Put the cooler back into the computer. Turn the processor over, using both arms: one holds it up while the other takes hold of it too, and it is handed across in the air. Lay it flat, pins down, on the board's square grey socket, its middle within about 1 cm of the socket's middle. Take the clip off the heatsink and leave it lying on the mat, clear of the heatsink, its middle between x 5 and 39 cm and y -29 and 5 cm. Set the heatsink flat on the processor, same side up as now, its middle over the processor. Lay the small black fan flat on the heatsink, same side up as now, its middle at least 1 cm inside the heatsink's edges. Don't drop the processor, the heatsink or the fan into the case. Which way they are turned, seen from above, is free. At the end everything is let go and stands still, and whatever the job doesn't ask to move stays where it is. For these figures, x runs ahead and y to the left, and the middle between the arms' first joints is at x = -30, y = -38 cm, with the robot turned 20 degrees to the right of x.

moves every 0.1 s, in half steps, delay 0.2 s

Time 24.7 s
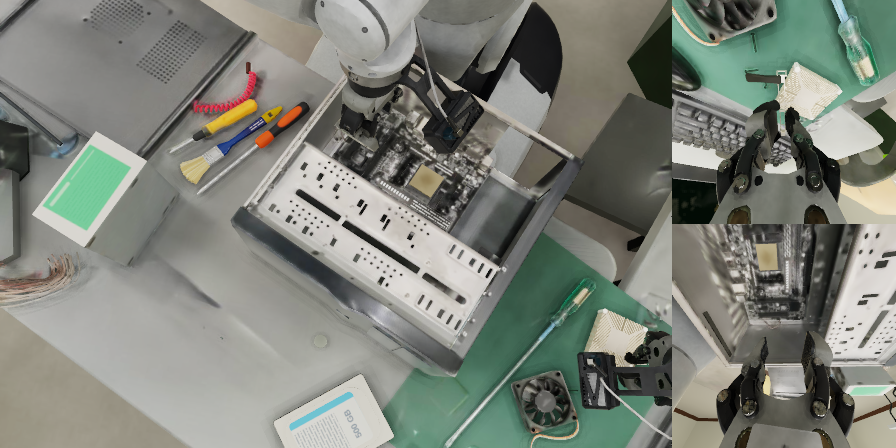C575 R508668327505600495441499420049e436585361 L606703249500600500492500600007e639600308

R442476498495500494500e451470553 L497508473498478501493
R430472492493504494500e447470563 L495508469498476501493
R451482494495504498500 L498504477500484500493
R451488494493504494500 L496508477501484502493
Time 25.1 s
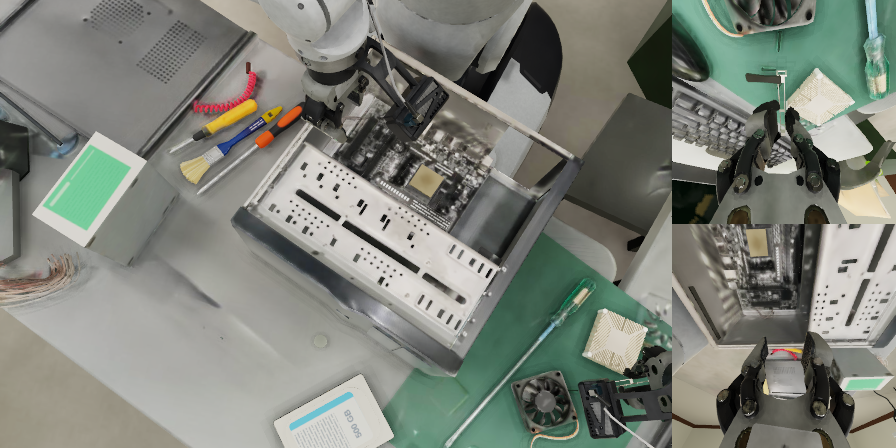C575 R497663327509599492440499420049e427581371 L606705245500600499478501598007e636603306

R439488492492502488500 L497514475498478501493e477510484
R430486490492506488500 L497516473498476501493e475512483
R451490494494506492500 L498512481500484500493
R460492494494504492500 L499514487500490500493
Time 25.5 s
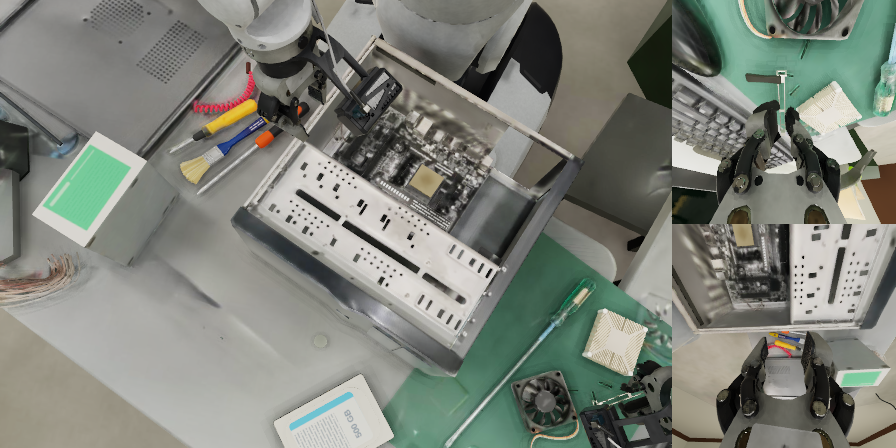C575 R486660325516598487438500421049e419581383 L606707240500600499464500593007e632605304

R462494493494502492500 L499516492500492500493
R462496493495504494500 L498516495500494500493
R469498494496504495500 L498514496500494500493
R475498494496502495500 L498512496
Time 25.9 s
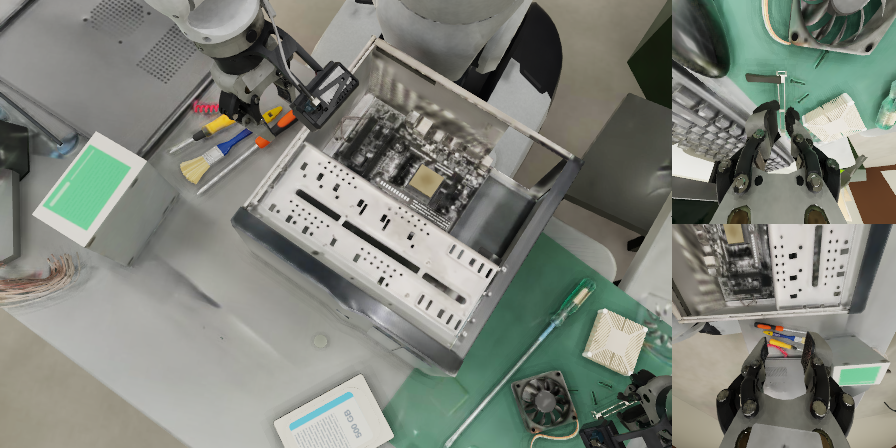C575 R479659324521596484437500422049e414582392 L606710239500600499459501591007e629608302

R480498494 L499512498500496500493
R482498495497502497500 L499510498
R485498496e495512518 L500508500
R486500498498502496500 L500508500500498500493
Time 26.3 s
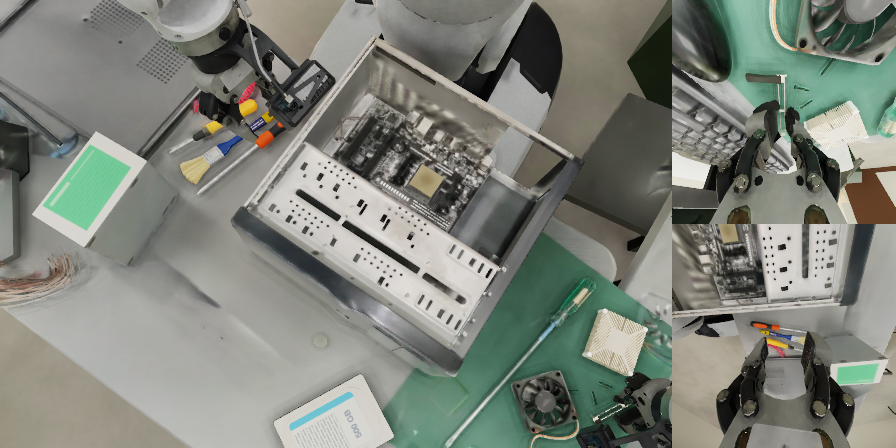C575 R475659323523595481436500423049e413583397 L605712238500600499456501590007e628609302

R489498496 L500508500
R487498495497502497500 L500508500501496502493
R491498495 L500506500
R495498498
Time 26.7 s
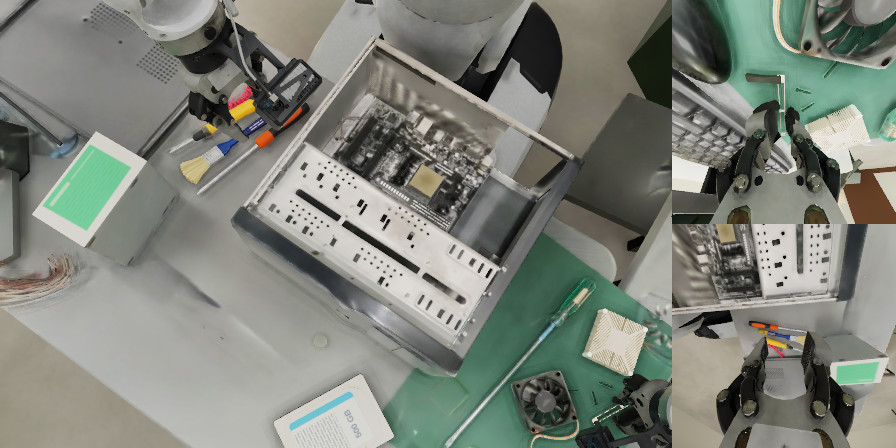C575 R472659323525595480436500423049e412585400 L606713237500600499455501589007e627610302

hold
L496500502500500500519
L496500502500500500519
L498500501500500500515
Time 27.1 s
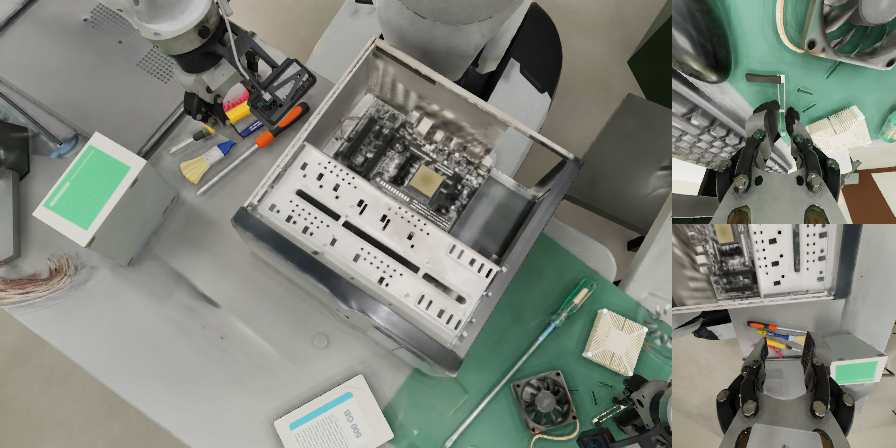C575 R472659323525595479436500423049e411585401 L606714237500600499454501589010e627610302

hold
hold
hold
hold
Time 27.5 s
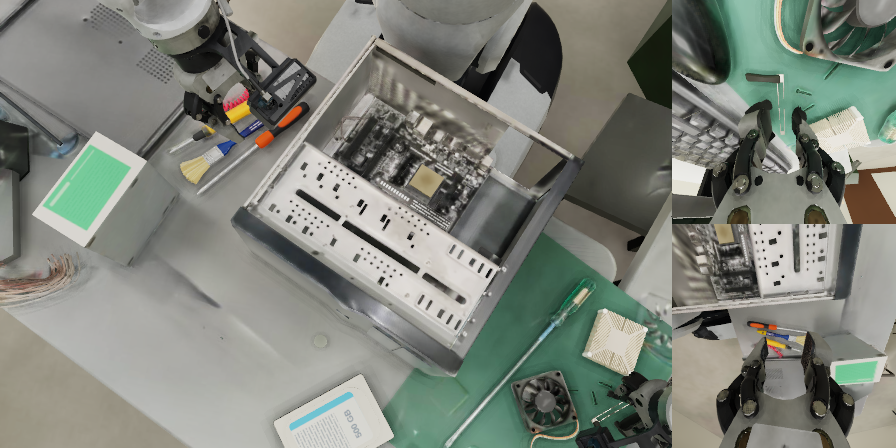C575 R472659323525594479436500423049e411585401 L606714238500600499454501589025e627610302

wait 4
L500484500500508500500
L500468500500514500500
L502462505500526500507
L501466513498536501507
L499470522497538499524
L500472529499538498521
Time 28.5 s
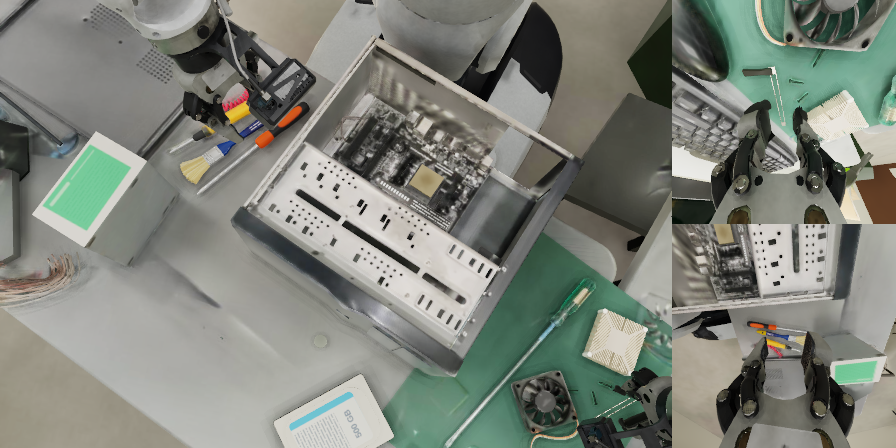C575 R472659323525594479436500423049e411585401 L605708239499600499471501596031e631606303

L498480538502540499533
L499486542502538499524
L500492548502538499535
L502494548502536499525
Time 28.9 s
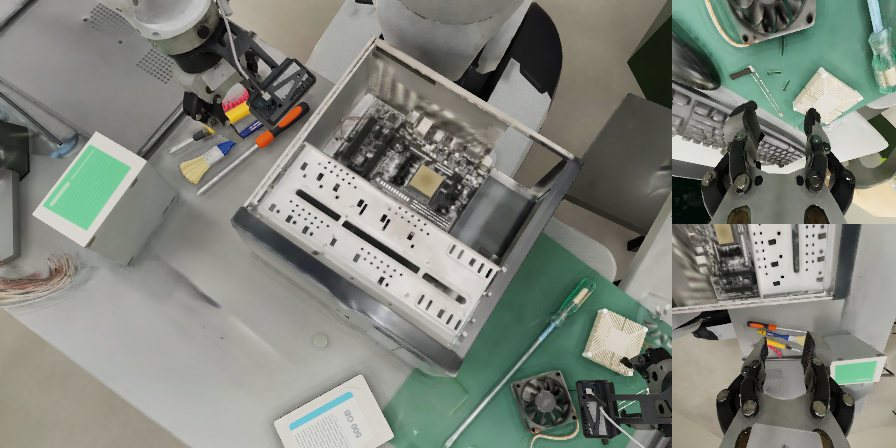C575 R472659323525594479436500423049e411585401 L605702247500600499503501600075e637600307

L502498534502522499514
L502500528502518499500
L502500528500520500500
L502500528502518499500
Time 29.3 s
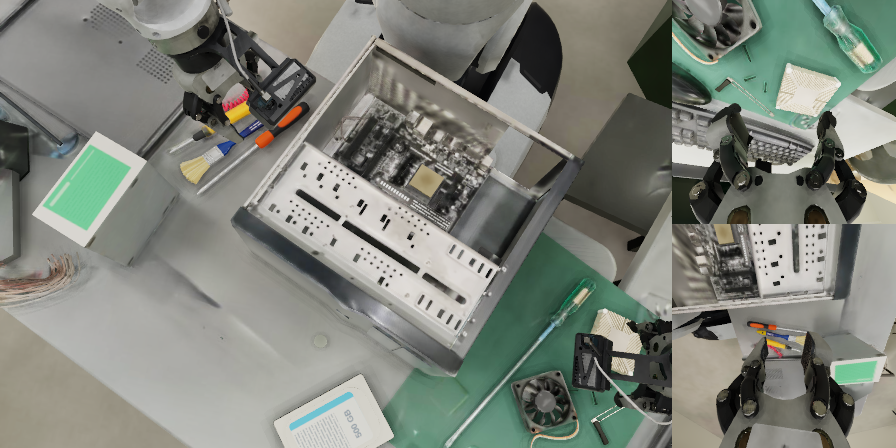C575 R472659323525594479436500423049e411585401 L604702252500600499519501598094e640597309

L504502524502516499500
L503502516500510500500
L505502515502510499500
L502504514502514499500
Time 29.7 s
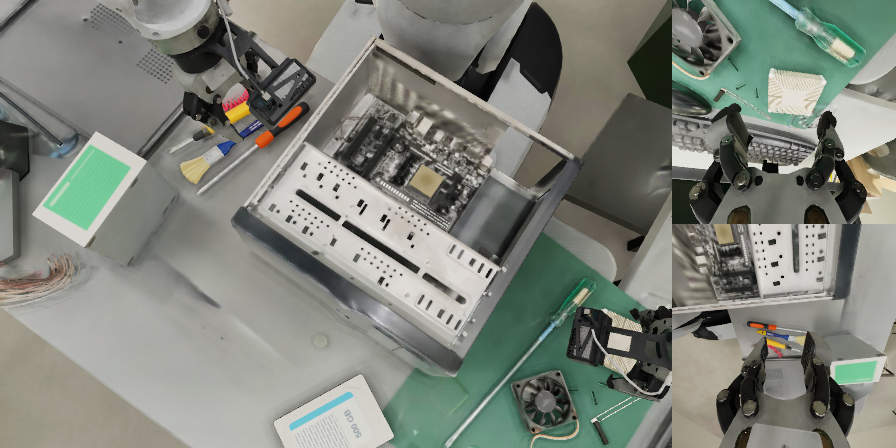C575 R472659323525594479436500423049e411585401 L604702257500600499530501595094e642595310

L502504514502516499500
L505504515502516499500
L504504514500514500500
L505502511500508500500
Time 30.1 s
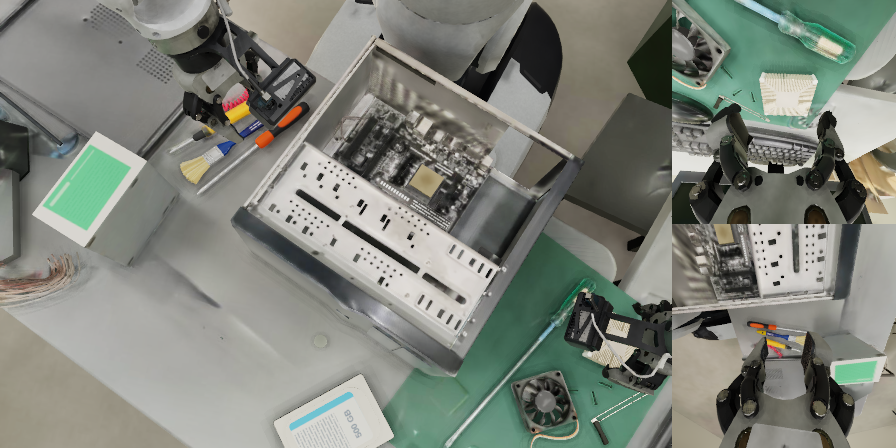C575 R472659323525594479436500423049e411585401 L604702259500600499541501591094e642594311

L503502507
L503502503
L503502501
hold
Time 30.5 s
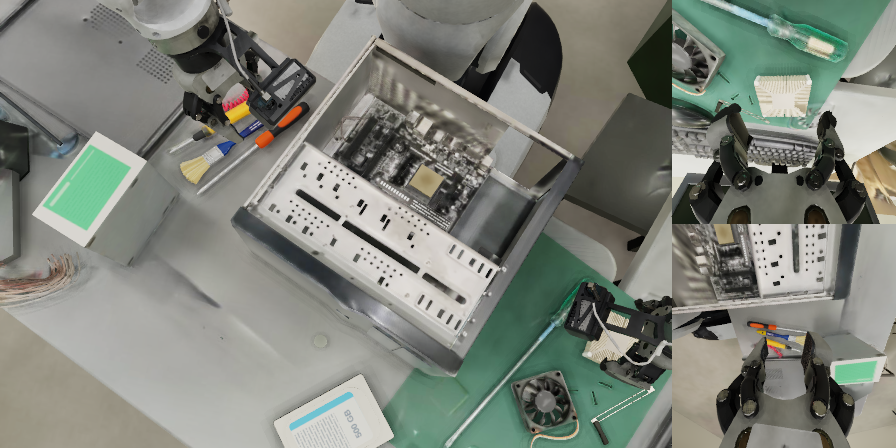C575 R472659323525594479436500423049e411585401 L604703260499600499544501590094e642594311

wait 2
L501516502
L500528500
L499532503
L501526502
L501520502502498499500
L501516502
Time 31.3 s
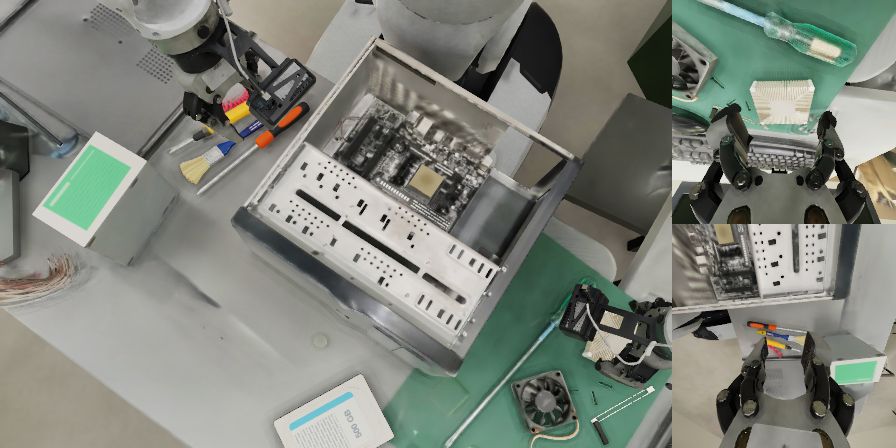C575 R472659323525594479436500423049e411585401 L604708260499600499544501590094e641596310

L499514503
L501514502
L500514500
L500514500
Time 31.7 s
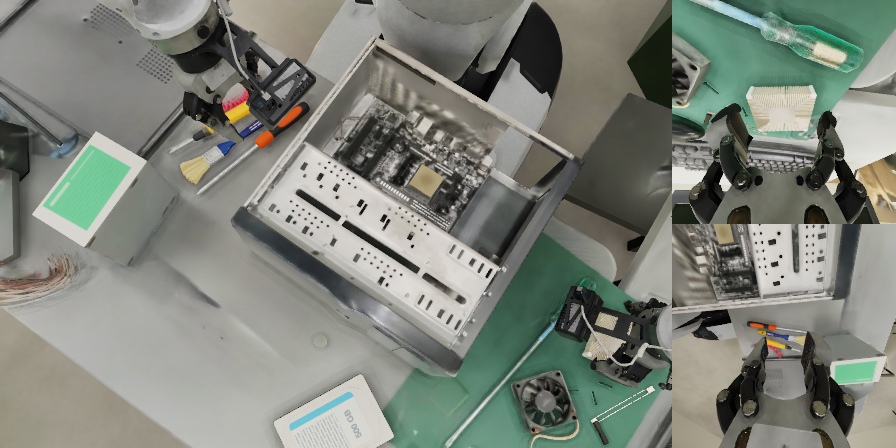C575 R472659323525594479436500423049e411585401 L604711260500600500543500590094e640598310

L501510502
L501504502500498500460
L500502500500498500460e498492495
L500500500500500500460e498492495
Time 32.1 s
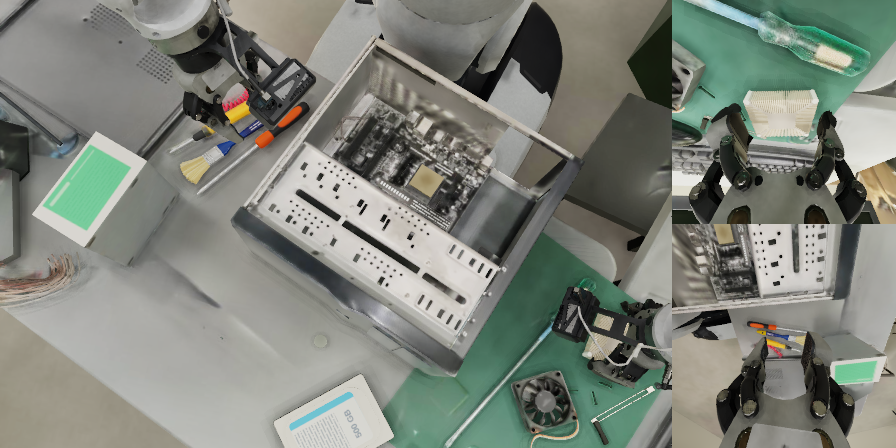C575 R472659323525594479436500423049e411585401 L604712260500600500543500590082e640599309

L500500500500500500460
L500500500500500500460
hold
hold
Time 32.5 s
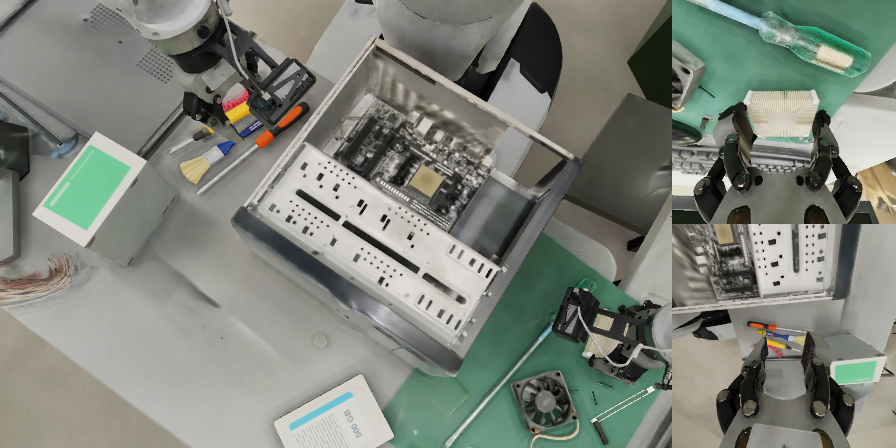C575 R472659323525594479436500423049e411585401 L604712260500600500542500591082e640598309

hold
hold
L500480500
L500460500
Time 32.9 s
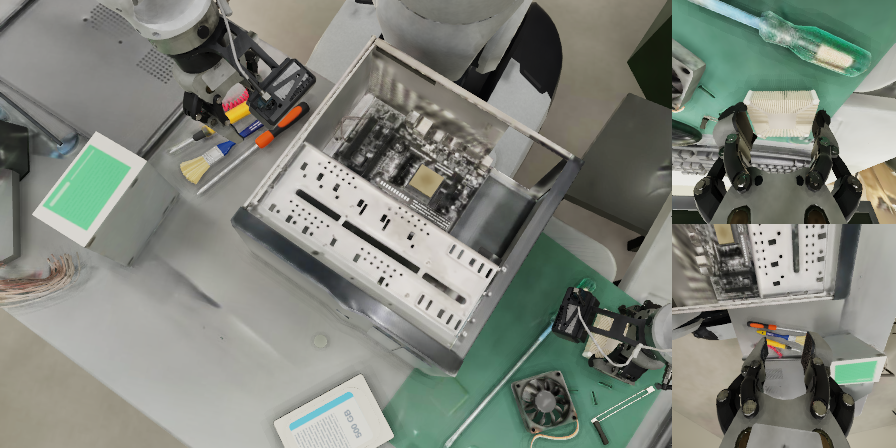C575 R472659323525594479436500423049e411585401 L604712260500600500543500590082e640597309

L487426506497502499490
L469404514497504499490
L453400523499504498490
L449402528
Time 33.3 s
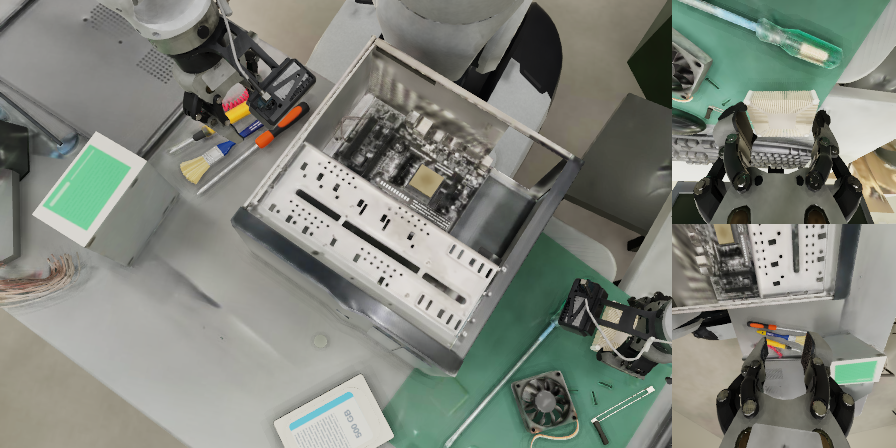C575 R472659323525594479436500423049e411585401 L603700264502600501543498590082e643593311

L445404529499502498490
L448404530498502496490
L442406531498502496490
L439408534
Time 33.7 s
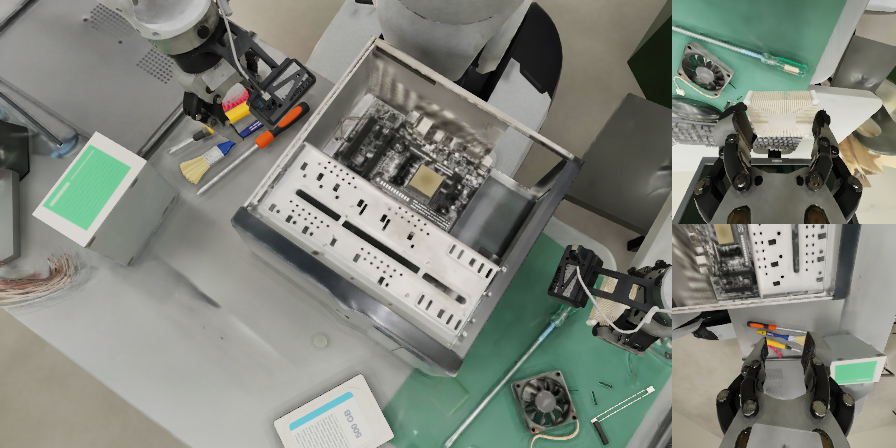C575 R472659323525594479436500423049e411585401 L593682272505600503543495590082e645587314

L431418538497502499490
L428426546497502497490
L431446542
L438462537
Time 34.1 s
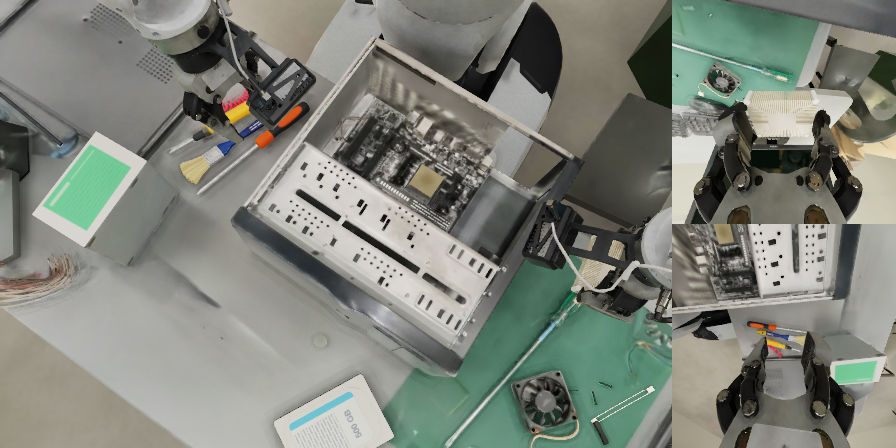C575 R472659323525594479436500423049e411585401 L579664283509600504542493591082e643586311

L442470537
L465480520
L464486518497504499490
L451492533
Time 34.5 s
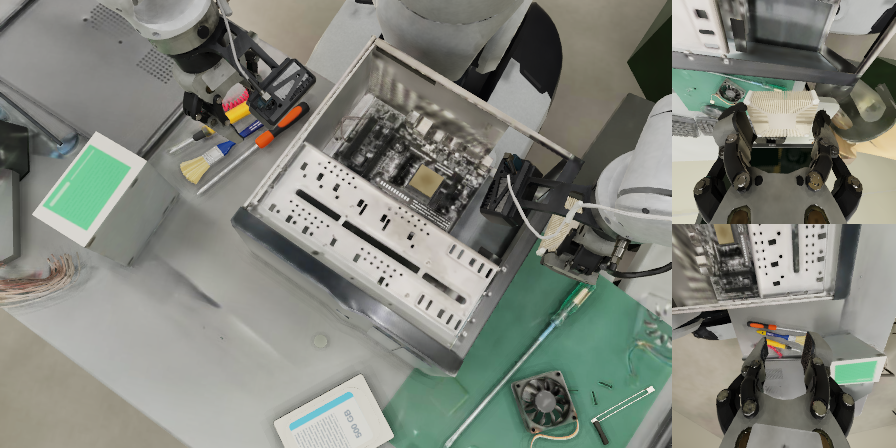C575 R472659323525594479436500423049e411585401 L570660289508600503543493590082e638586306

L440490542
L465494525
L465502525
L453508537499502503490
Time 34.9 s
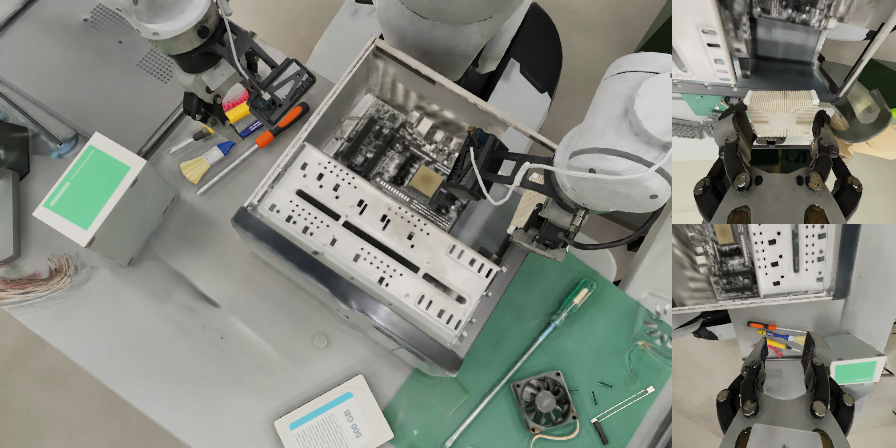C575 R472659323525594479436500423049e411585401 L562659296509600503543493590082e631584300

L443510548499506503490e443488462
L467506528e462478475
L470512522499506503490
L460524533500506504490
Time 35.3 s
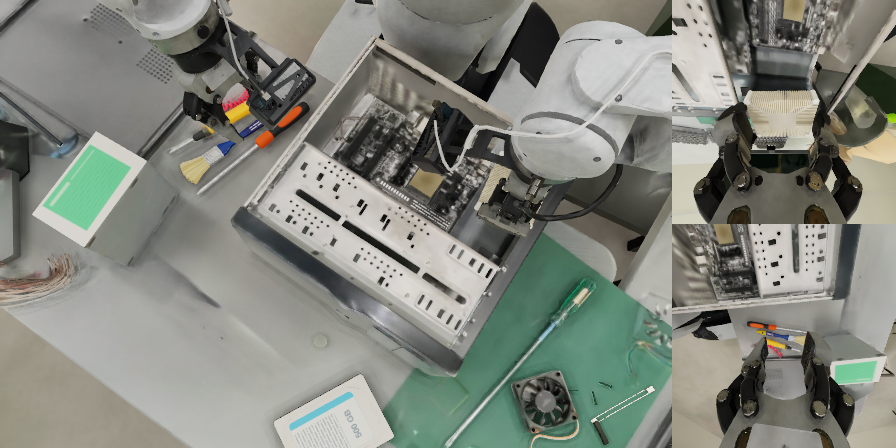C575 R472659323525594479436500423049e411585401 L553661303508600503545493589082e623584294

L453530546499508503490
L474518529e456486480
L477526526500506504490e462484484
L470540527496508506490
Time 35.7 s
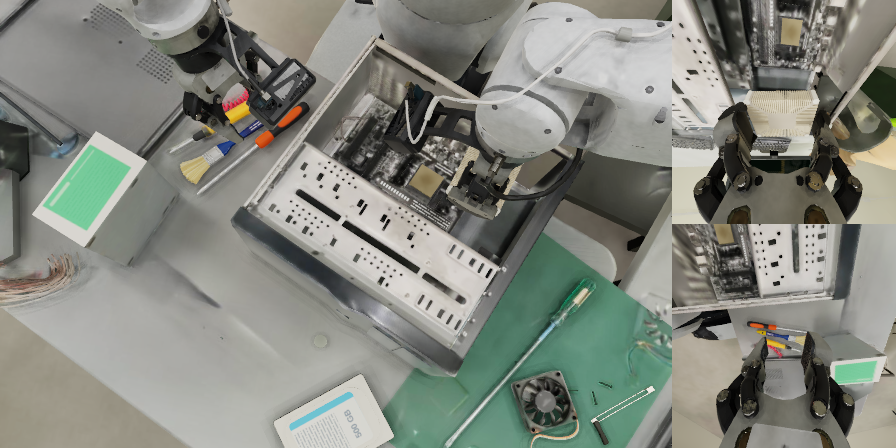C575 R472659323525594479436500423049e411585401 L546666311506600503548494588082e614584289

L467548539498510505490
L482530528501506502490
L486534522501506502490
L477550521498506505490e453514488
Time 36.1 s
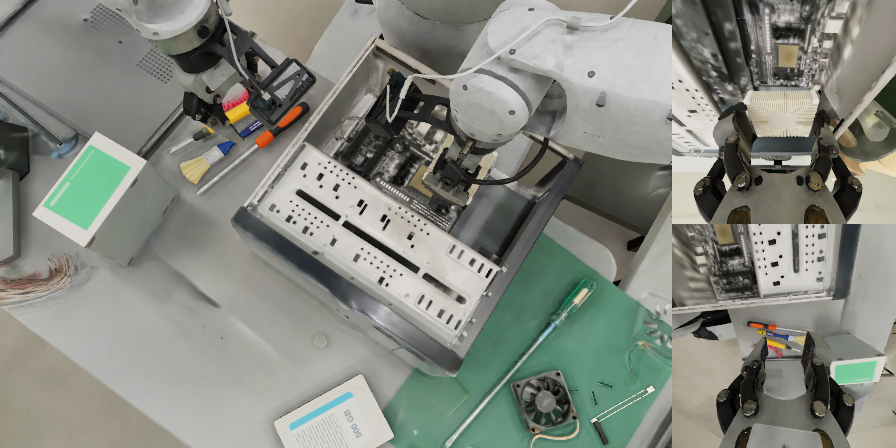C575 R472659323525594479436500423049e411585401 L540674316503600501552497585082e605585286

L475560533500508504490e442520489
L489536518
L494542511
L493556503
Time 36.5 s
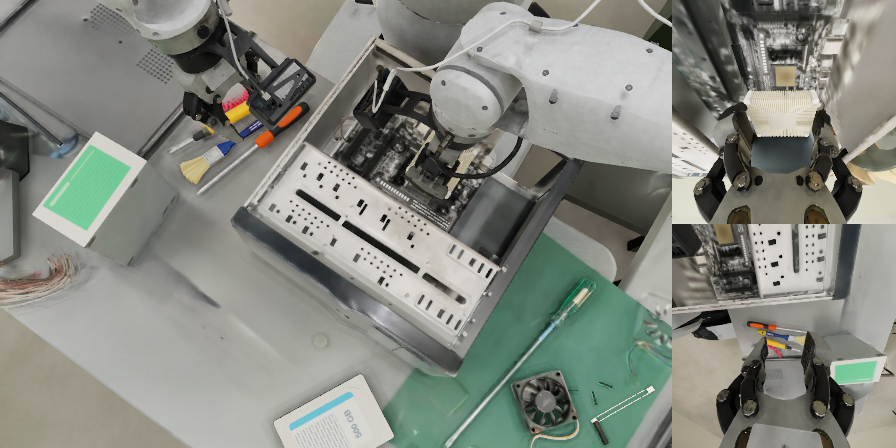C575 R472659323525594479436500423049e411585401 L536683321500600500556500583082e598589285

L497560508
L498542505
L499534503
L497530499
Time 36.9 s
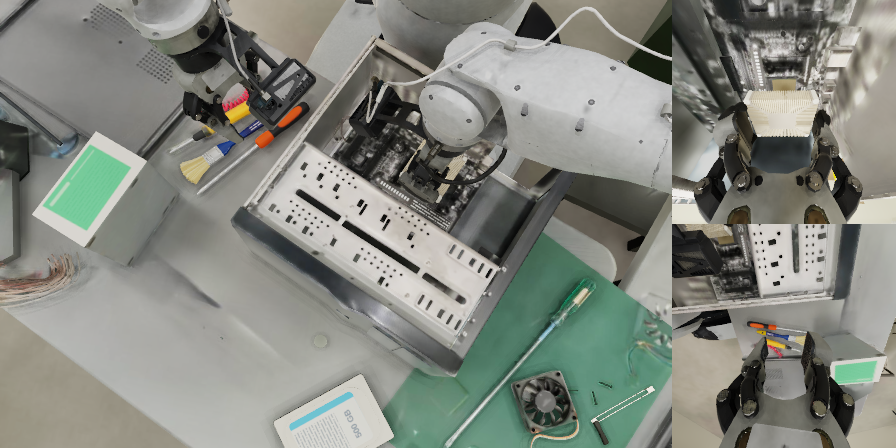C575 R472659323525594479436500423049e411585401 L535694321500600500556500583082e594594285

L500528500
L498522501
L498518501
L497514499
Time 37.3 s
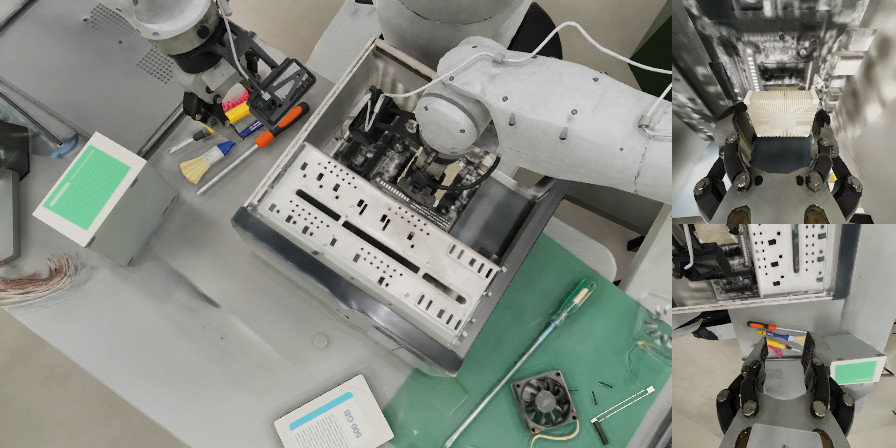C575 R472659323525594479436500423049e411585401 L535699321500600500556500583081e592597285

L497512499e503516503
L497512499e503516503
L497512499
L497510497
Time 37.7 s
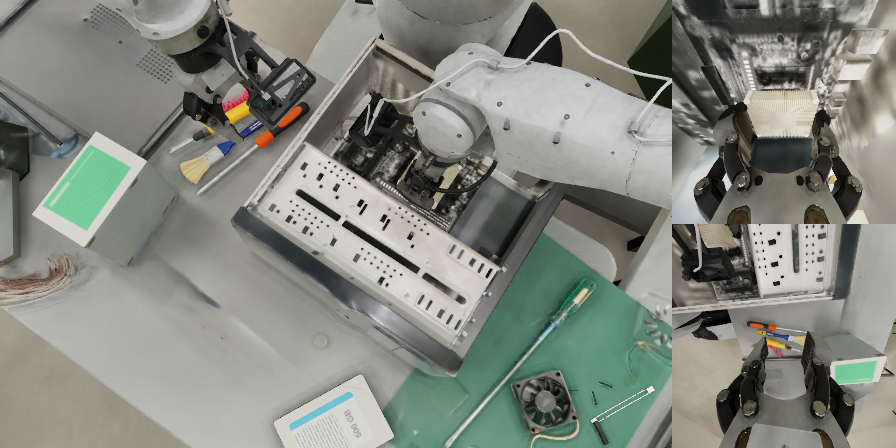C575 R472659323525594479436500423049e411585401 L535702322500600500556500583081e592599285

L496506500
L498504501
hold
hold
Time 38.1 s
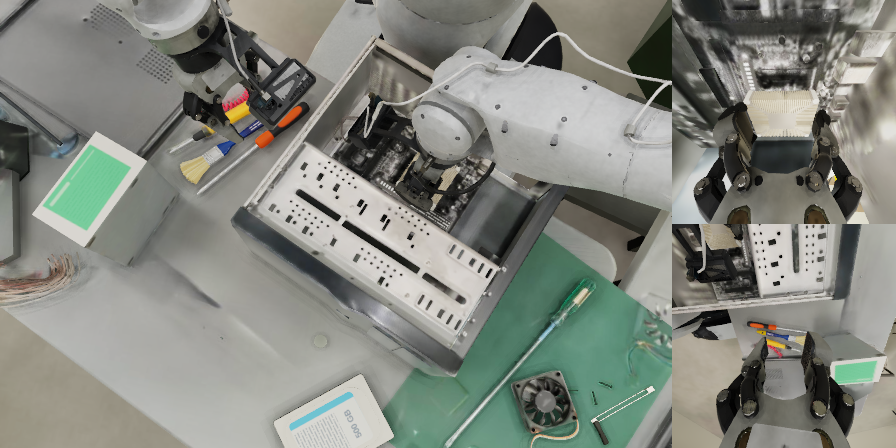C575 R472659323525594479436500423049e411585401 L535703321500600500556500583081e592600286

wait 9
L500504500500502500514
L500504500500502500514
L500504500500500500512
hold
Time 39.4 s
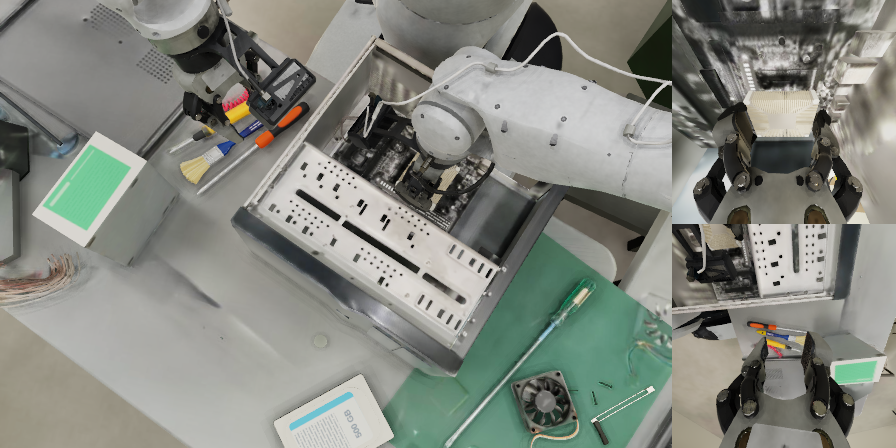C575 R472659323525594479436500423049e411585401 L535704321500600500556500583093e592600286

hold
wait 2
L498478501
L500456500
L498422496
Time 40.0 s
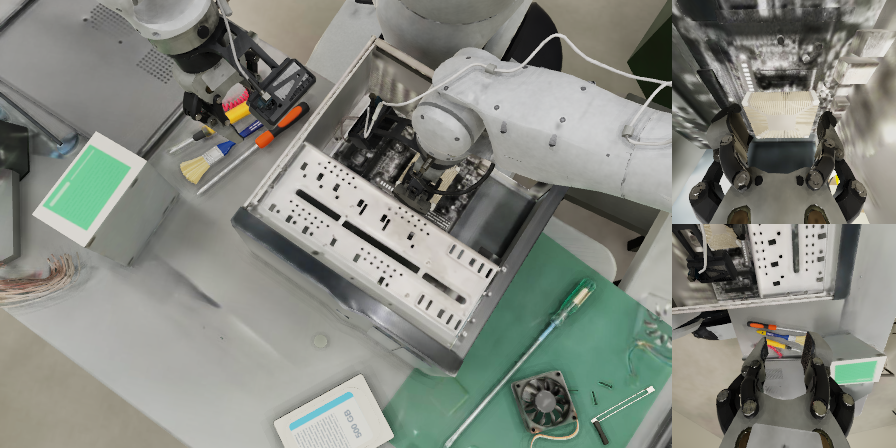C575 R472659323525594479436500423049e411585401 L535703322500600500556500583094e593598286

L497398497
L498390486498504505500
L505390476498506505500e560446506
L522404453499510507500
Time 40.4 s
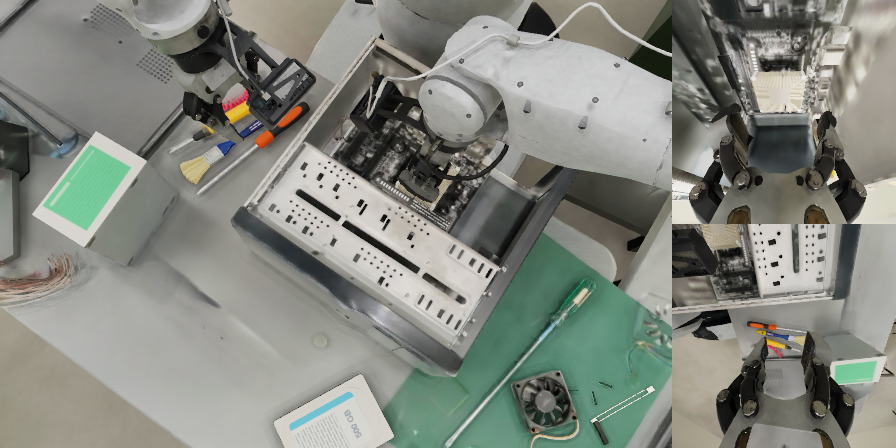C575 R472659323525594479436500423049e411585401 L536684321500600501557499582094e599591286

L530416436499516512500
L536438433498512510500
L532456439498512510500
L533466441500512509500
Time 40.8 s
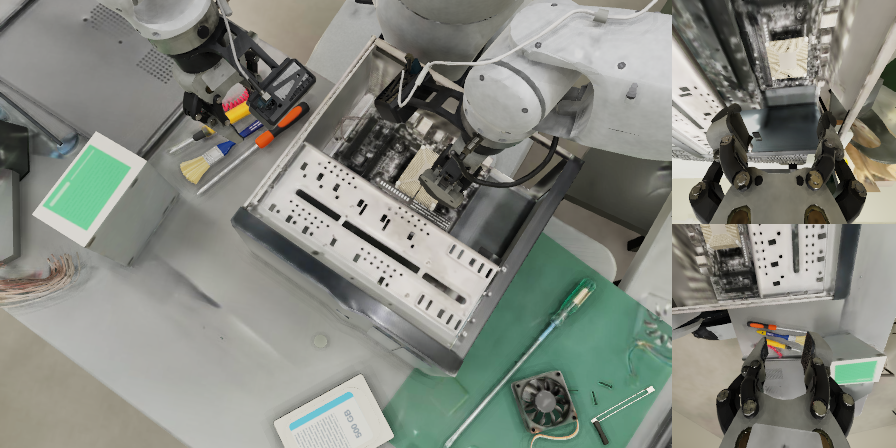C575 R472659323525594479436500423049e411585401 L542668311495600501565503576094e616582290

L519480465500504504500
L521488460498504505500
L531488447498512505500
L538486434498510505500
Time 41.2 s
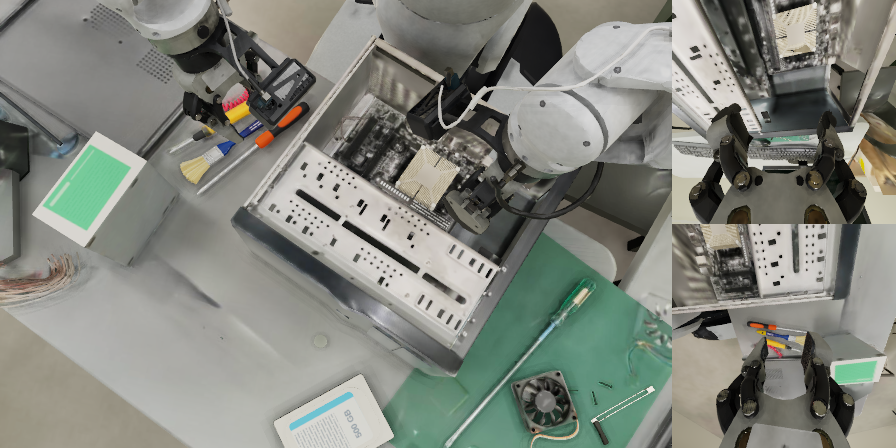C575 R472659323525594479436500423049e411585401 L547664302491600502572505570094e628580297

L521490460499506503500
L523498459499504503500
L531504447499512503500
L542508437499510503500
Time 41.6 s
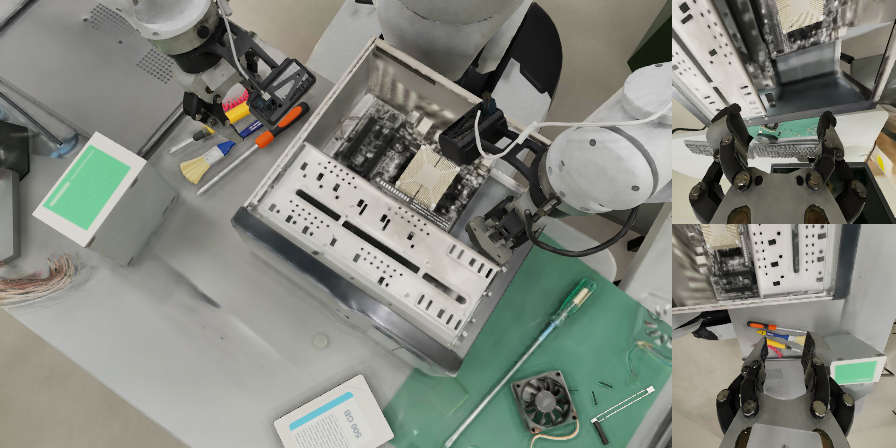C575 R472659323525594479436500423049e411585401 L553662292488599502577508564094e635579303

L527502462
L533504452497506499500e492434506
L538512439496510500500
L543516435496510500500
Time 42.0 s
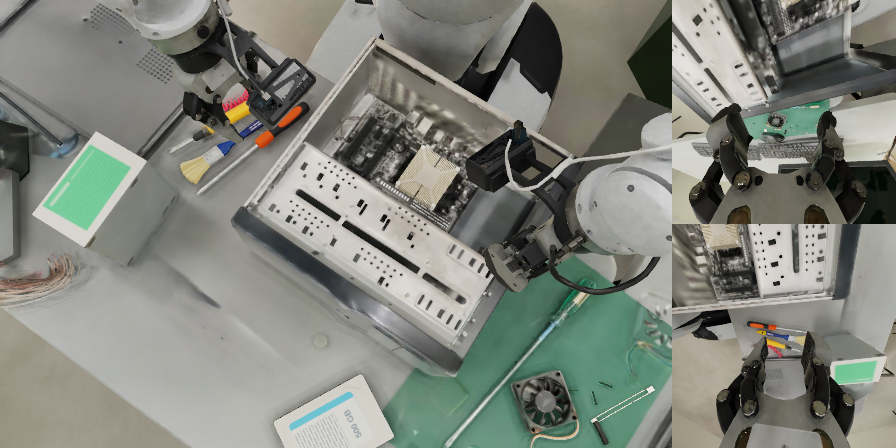C575 R472659323525594479436500423049e411585401 L558664283486599503581509558094e636574305

L527510463
L526514464499504498500e487480495
L529522452499510498500e480476489
L539526441498510496500
